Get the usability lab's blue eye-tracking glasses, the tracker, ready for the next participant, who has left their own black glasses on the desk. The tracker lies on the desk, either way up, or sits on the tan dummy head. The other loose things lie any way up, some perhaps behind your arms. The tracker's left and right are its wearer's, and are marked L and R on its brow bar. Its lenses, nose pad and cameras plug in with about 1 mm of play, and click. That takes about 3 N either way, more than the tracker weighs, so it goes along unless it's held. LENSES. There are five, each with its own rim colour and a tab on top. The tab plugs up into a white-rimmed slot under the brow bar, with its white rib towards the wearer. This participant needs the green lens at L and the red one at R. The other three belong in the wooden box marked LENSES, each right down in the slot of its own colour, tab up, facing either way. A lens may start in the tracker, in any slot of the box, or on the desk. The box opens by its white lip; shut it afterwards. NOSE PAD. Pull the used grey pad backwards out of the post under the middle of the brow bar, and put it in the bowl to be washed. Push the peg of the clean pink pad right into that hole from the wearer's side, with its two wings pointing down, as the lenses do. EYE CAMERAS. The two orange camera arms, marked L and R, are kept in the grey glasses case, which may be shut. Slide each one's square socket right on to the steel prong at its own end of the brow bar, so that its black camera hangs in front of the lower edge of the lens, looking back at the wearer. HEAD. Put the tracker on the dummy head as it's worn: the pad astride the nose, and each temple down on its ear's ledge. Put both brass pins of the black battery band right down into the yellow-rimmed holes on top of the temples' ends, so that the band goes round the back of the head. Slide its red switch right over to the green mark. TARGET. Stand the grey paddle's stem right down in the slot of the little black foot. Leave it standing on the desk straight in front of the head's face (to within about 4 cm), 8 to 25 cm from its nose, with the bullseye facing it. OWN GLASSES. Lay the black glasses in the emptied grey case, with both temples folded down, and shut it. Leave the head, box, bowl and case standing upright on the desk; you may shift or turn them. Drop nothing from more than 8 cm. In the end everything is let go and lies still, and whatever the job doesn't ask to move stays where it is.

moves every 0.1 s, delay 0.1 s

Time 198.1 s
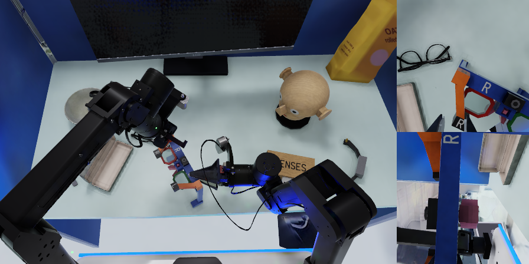C562 R494677312400498500498600502016 L477657332515594529584503445020

R500477499 L451478515516485494500
R501466502501501499490 L460487515515487495500
R501457506505502499490 L472489513512491496500
R510469522515509491490 L488493508507496498500
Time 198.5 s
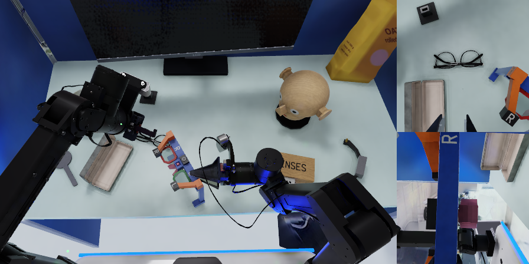C562 R494671311400502499502600502016 L460649336514587546592506461020

R518483536522516483490 L496496505504498499500
R532491551523521476490 L499498503
R541490556521520473490 L500498501
R548484554518518474490 L500497501
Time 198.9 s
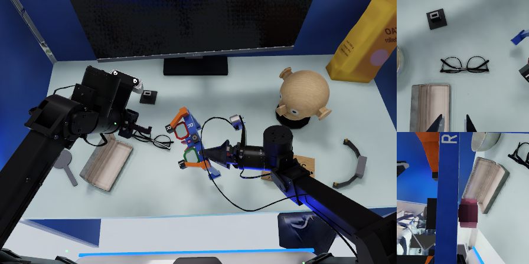C562 R503666326405523521528594522016 L458649337514586550593506464020

R550479550515516476490 L500498501
R552474545513514476490
R554471543513512476490
R559472536511510472490
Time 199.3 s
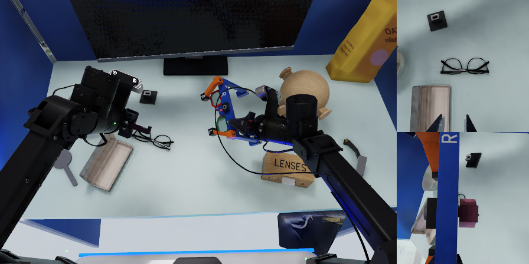C562 R523661345425548545563573527016 L458648338514585551593506464020

R562473531508509469490
R564476519504503463490
R565481509500497460490
R554489499497488462490
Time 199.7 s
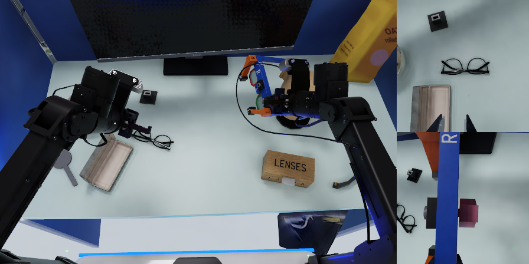C562 R548654356455571553589536527016 L458648338514585551593506464020

R544494495495481466490
R525496498497480478490
R512495502500482487490
R503492504502490495490
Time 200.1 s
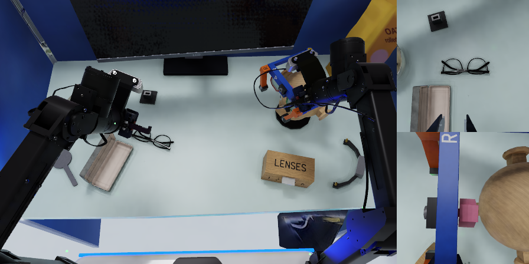C562 R563655355475589539588504547016 L458648338514585551593506464020

R500489503503497499490
R499488503504501502490
R499489504504503502490
R499489504504503502490
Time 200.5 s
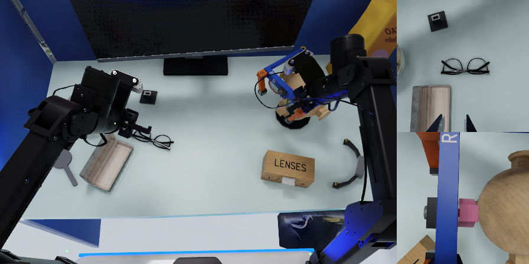C562 R563655355476590536584501555016 L458648338514585551593506464020

R499489504504503503490
R499490503503503502490
R498491502503502502490
R499495501
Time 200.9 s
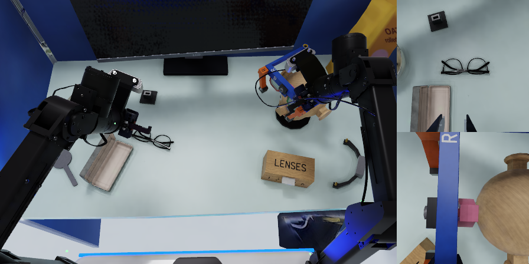C562 R564653356475589539585501553016 L458648338514585551593506464020

R499498501
hold
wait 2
R501513501
R501525502500499499490
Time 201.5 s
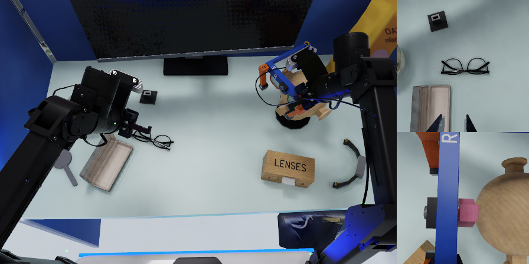C562 R563653356475588540585501552016 L458648338514585551593506464020

R502531502
R503528504502499498490
R503525505503499498490
R503522504503499498490
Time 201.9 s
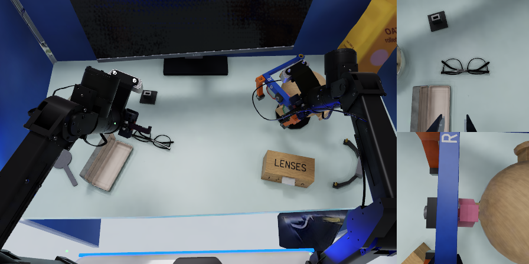C562 R563665356475589539585501553016 L458648338514585551593506464020

R503513503
R503510503
R502510503
R502510502
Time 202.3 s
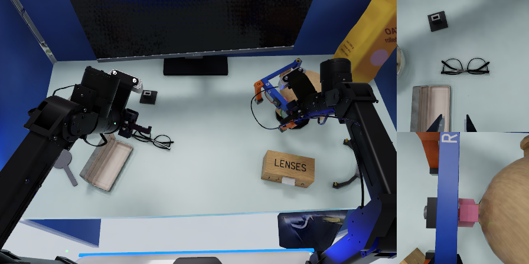C562 R564671357475588540585500553016 L458648338514585551593506464020

R502508502
R502507502
R501508501
R501507500
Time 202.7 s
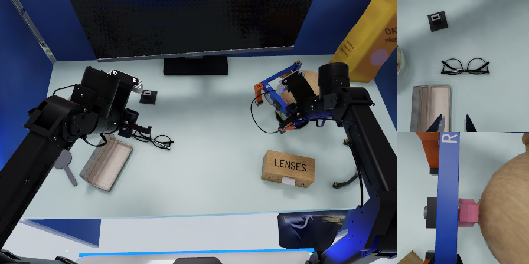C562 R564675357475588541585500552016 L458648338514585551593506464020

R501507500
R501507501
R501506501
R501504501
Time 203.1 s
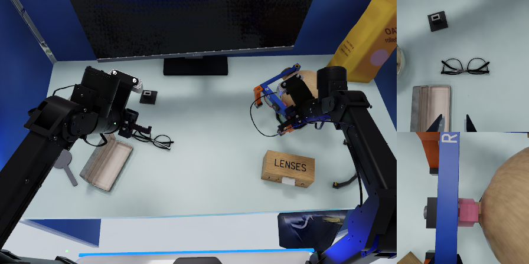C562 R564677357475588541585500553016 L458648338514585551593506464020

R501502501
hold
hold
R500501501500500499514
R500501501500500499513
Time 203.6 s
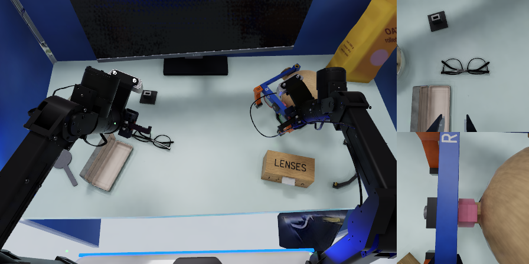C562 R564678357475588541585499553017 L458648338514585551593506464020

R501501500499500499510
R501503497
R501504496
R501504497
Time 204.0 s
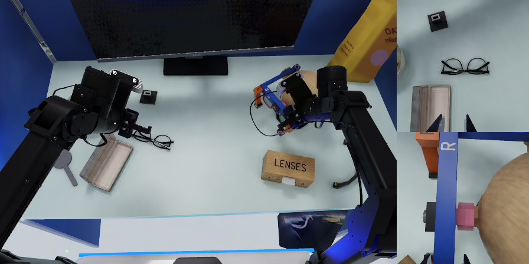C562 R564677358475587542585498553027 L458648338514585551593506464020

R504492493
R506480488
R513474483499503500500
R519475481498506500500
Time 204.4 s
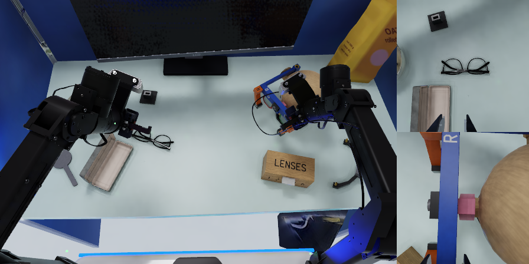C562 R566673355476588540585499552027 L458648338514585551593506464020

R536491478492516499500
R550504477488525499500
R560518479485532498500
R561524483485533497500
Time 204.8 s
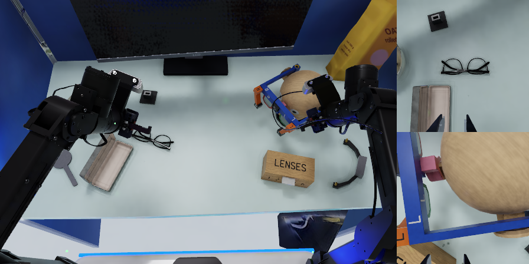C562 R581670348486592536595501532027 L458648338514585551593506464020

R559531486484532495500
R558533487485530494500
R556535485485529492500
R555536483484528491500
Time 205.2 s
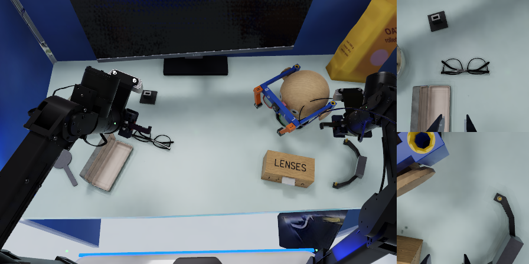C562 R603682343504598519600498494027 L458648338514585551593506464020

R549536479484526490500
R542535475485523490500
R531527478488518492500
R522522482491514493500
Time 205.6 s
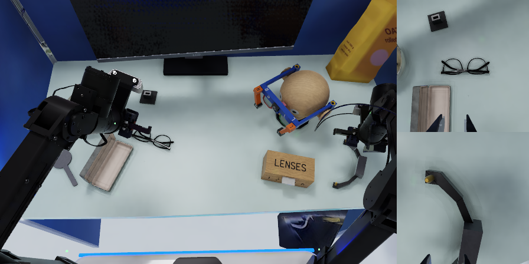C562 R620696336517598496593483467027 L458648338514585551593506464020

R512511490495508496500
R506504495498504498500
R503500497
R502499498
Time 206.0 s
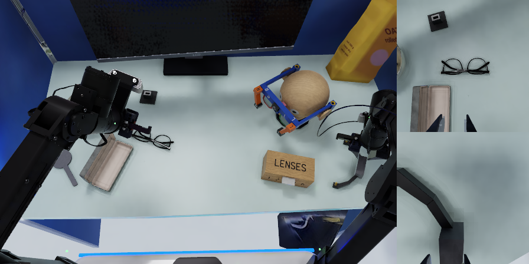C562 R624700333520597489589477460027 L458648338514585551593506464020

R502499498
R502499498
R501499498
hold
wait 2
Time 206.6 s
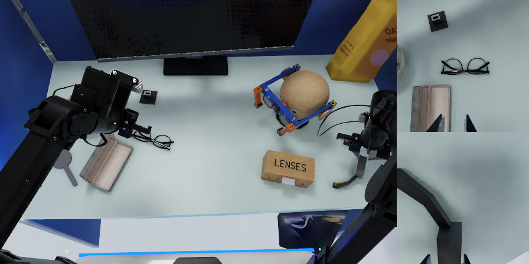C562 R625700332521597489588477459027 L458648338514585551593506464020

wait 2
R503510499
R506519498
R507522499
R506520500
R503512502
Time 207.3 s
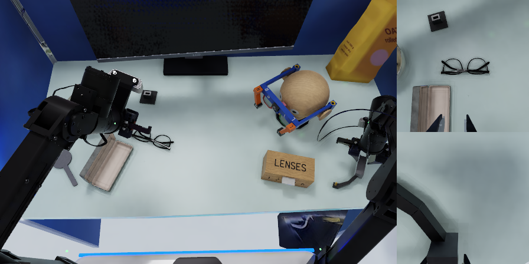C562 R626706331520597488588476458027 L458648338514585551593506464020

R501506502
R500502501
R500502501
R500502501500499499473
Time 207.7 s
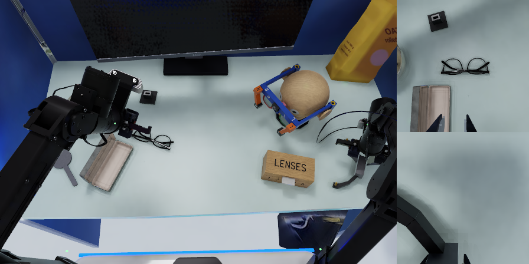C562 R627708331521597489588476458027 L458648338514585551593506464020

R500502501500499499473
R500501500500499500479
R500501500500499500479
R500501500500499500479
